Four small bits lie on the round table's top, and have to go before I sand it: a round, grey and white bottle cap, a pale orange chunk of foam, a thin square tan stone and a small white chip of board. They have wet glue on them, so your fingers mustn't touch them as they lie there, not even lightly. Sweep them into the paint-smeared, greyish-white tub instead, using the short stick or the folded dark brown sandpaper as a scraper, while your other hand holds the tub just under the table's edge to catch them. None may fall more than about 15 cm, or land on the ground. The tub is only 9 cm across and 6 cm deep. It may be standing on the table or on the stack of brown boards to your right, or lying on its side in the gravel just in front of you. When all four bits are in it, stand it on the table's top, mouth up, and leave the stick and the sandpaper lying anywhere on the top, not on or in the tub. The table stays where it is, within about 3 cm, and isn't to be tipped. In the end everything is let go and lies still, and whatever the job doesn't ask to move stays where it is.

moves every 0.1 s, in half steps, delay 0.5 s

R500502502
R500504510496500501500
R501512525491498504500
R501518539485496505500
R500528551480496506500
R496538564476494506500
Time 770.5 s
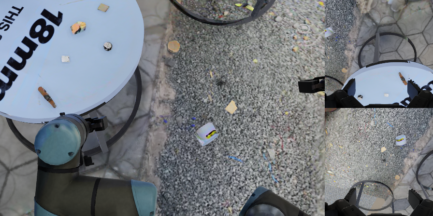C568 R595736367491588546402501478088 L444739337490589544402498481087

R489552575472494507500
R481568586468492506500
R472584594467492504500
R460604602463490501500
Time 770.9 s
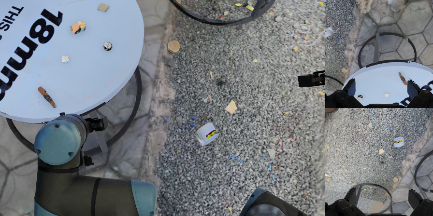C568 R596738372488591540403497477088 L444739337490589544402498481087

R447624606462490499500
R433644603458490496500
R418664596458488494500
R402682585457486490500
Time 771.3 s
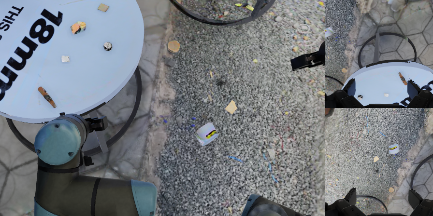C568 R593748386483596523404489474088 L444739337490589544402498481087

R391700570458484486500
R382714552459484482500
R378726531463484481500
R376732509465484479500
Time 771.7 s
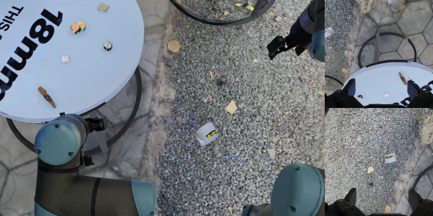C568 R583771405483599498406483472088 L444739337490589544402498481087

R378732487468482477500
R386728470468480475500
R397720452472480474500
R410708440476482475500
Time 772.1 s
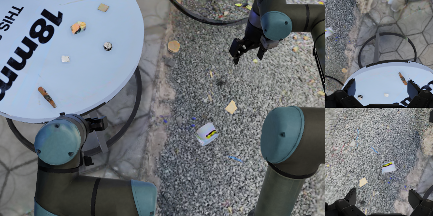C568 R564808417494595471407484467088 L444739337490589544402498481087

R422690430480484478500
R436668429483486480500
R450644431485486481500
R465616440489488484500
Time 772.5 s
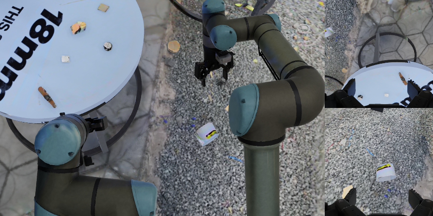C568 R542850415512587452409489459088 L444739337490589544402498481087

R475586452492490488500
R488552469495494493500
R492524486
R498506498
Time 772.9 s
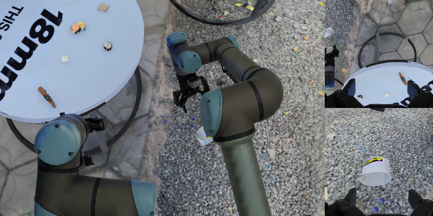C568 R528883402528578444413496451088 L444739337490589544402498481087

hold
hold
hold
L500500502
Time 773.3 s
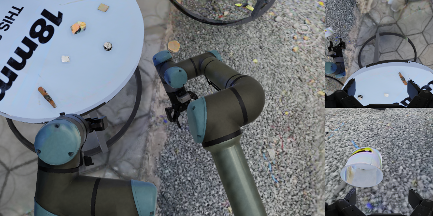C568 R524898395537573442416500446088 L444739337490589544402498481087

L497502504499506504500
L496506509498514508500
L491510515497522514500
L490514520497526518500
L487516524496532522500
L486520528495536524500
L482522529495540527500
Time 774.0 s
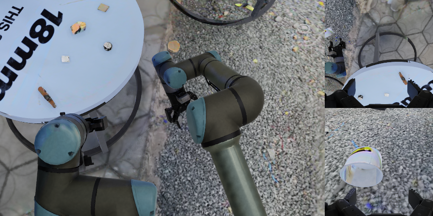C568 R524898394537572442416500446088 L444739337490589544402497483087

L480524529494544529500
L480524531494546531500
L480526531492548531500
L480526531492548531500
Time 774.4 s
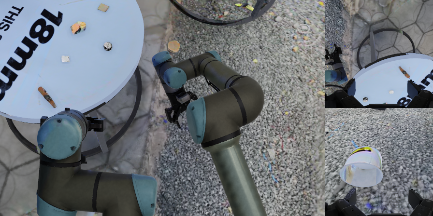C568 R524898394537572442416500446088 L442741341487589544401486500087

L478526528490548533500
L478526528490546531500
L479526526490544531500
L481526525490542529500
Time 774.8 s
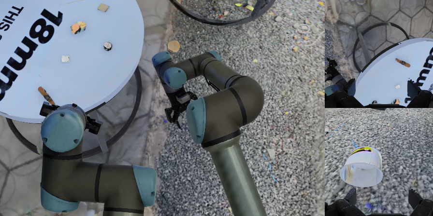C568 R524898394537572442416500446088 L438745346483588545409468528087

L482524521491538527500
L484522517489534524500
L485518513492530521500
L489516512493524517500
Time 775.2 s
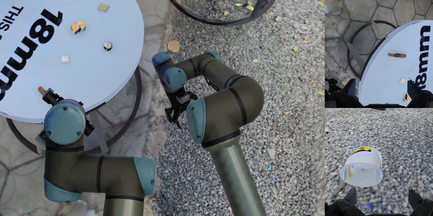C568 R524898394537572442416500446088 L435749352480587546430455555087

L490512510495518513500
L493508507497510507500
L496504501499504504500
hold
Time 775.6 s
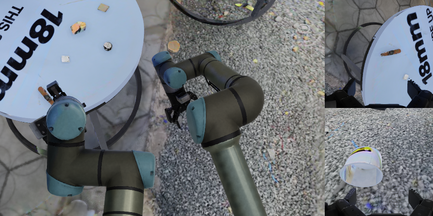C568 R524898394537572442416500446088 L432753355476586546453449572087

hold
hold
hold
L500502502498502502500
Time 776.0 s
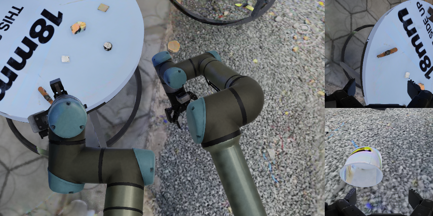C568 R524898394537572442416500446088 L430755357475585546465448578087

L497504504497506504500
L495508507496514509500
L492510511495520513500
L488516512490526518500
L485520513490530520500
L481522515487534524500
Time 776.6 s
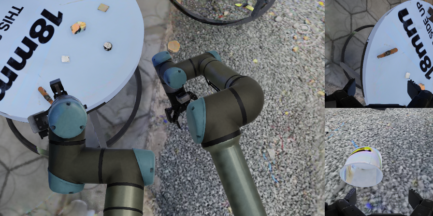C568 R524898394537572442416500446088 L430755357474585546466448578087

L479524514487538526500
L479526516484542530500
L477528516484544531500
L477530516484544531500
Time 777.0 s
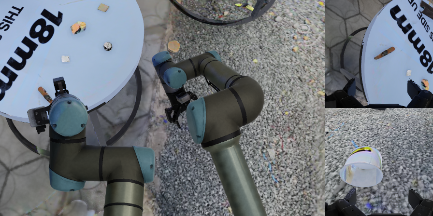C568 R524898394537572442416500446088 L429757359473585546481449584087

L475530515482544531500
L475530513482544531500
L475530513479544533500
L478528510480542531500
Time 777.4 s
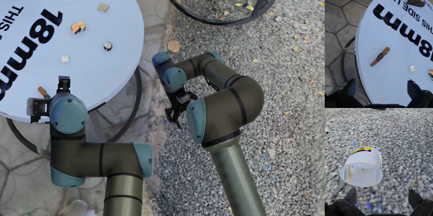C568 R524898394537572442416500446088 L425761362470584546511455589087

L478528510480540529500
L480526508483536525500
L480524506485532524500
L485520505486528522500
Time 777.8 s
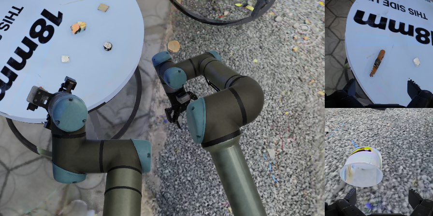C568 R524898394537572442416500446088 L421766364466582546543470585087

L485516503488522518500
L489512502489516512500
L494508501495510507500
L496504499497504504500
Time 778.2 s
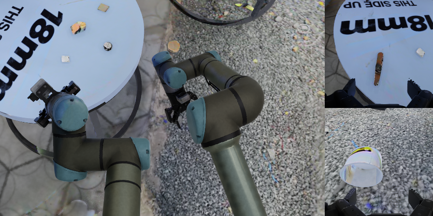C568 R524898394537572442416500446088 L417771366463581545567490574087

hold
hold
hold
hold
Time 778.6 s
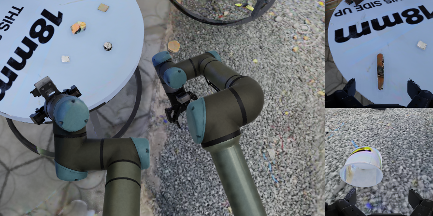C568 R524898394537572442416500446088 L415774367460580545577502564087

R504508491502500500460 L500506502498500500460
R509514483502500500460 L499512504498498500460
R513518476502498500460 L497514506500498500460
R509508487502498502468 L497508504502498500466
R509510487502498502484 L497510504500498500482
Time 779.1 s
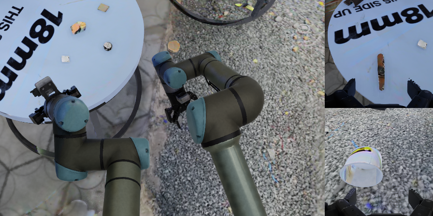C568 R524898394537572442416500446088 L414774367460580545577503563087

R509512485502498500492 L497510504500498500489
R514516480 L497512506
R511510488 L497508504
R511502486 L498508502
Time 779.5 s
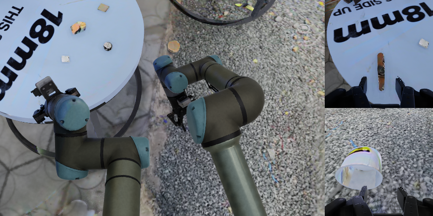C568 R526901391537573442416500446050 L414776367460580544577503564048

R514498482 L500508500
R519496475 L500510500
R519496477 L500510500
R516496481 L500508502
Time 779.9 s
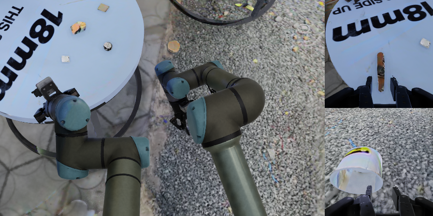C568 R528904388538573443417500445038 L414777368459580544576503565034

R513498484 L500510502
R511498488 L500514500
R507496493 L500514500
R505496497 L500510500
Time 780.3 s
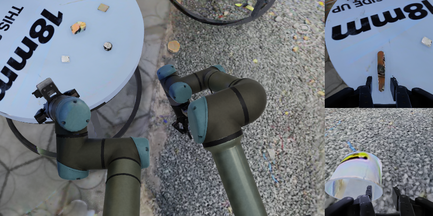C568 R530905384538573443417500445038 L414779368459580544576503565034

R502496502 L500504502
R502496502
R501496504500500502462 L500500500500498500466
R501496504500500502462 L500500500500498500466
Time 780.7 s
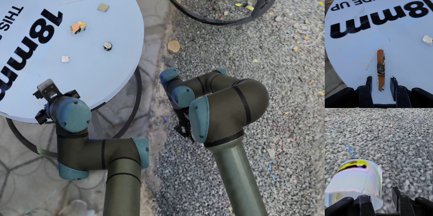C568 R532905380538573443417500445038 L414781368459580544576503565034

R502496502500500500464 L500500500500498500468
R500496502500500500480 L500498502500500500485
R500496502500500500493 L500498502500500500490
R499496504502500500493 L500498502500500500490
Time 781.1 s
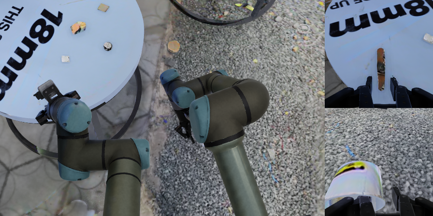C568 R533905380538573443417500445037 L414782368459580544576503565033

R499498504502500500493 L500498500500500500490
R499498504 L500498500
R500496502 L500498500
R500496502 L500498502
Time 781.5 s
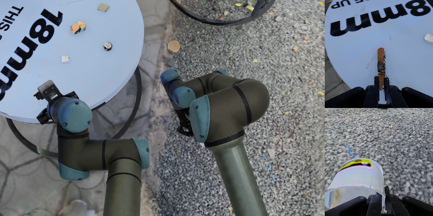C568 R533905380538573443417500445007 L414782368459580543575503566010

R500496502
R499490504 L500490502
R499482504 L500484500
R500472502 L500474500
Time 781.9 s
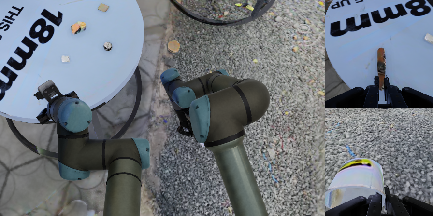C568 R533905380538573443417500445007 L414782368459580543575503566010

R500466500 L500468500
R500464500 L500464502
R500464500 L500464500
R500466500 L500466500
R500476502 L500478500
R500488502 L500488502
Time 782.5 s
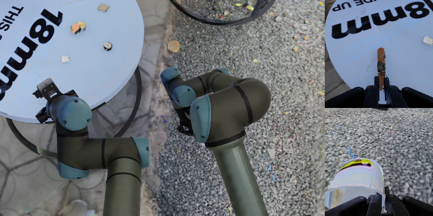C568 R533902380538573444417500444007 L414779368459580543575503566010

L500498500
hold
hold
hold
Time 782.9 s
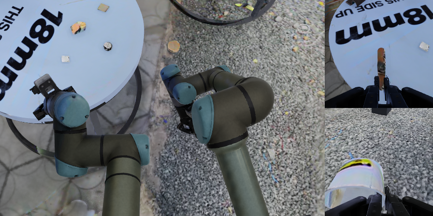C568 R533896380538573444417500444007 L414773368459580543575503566010

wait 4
R495494503497498506493
R489488506496496511493
R480480508494494519493
R475474512493492525493
R471468515492490531493
R466460518493486537493
R461454521494484542493
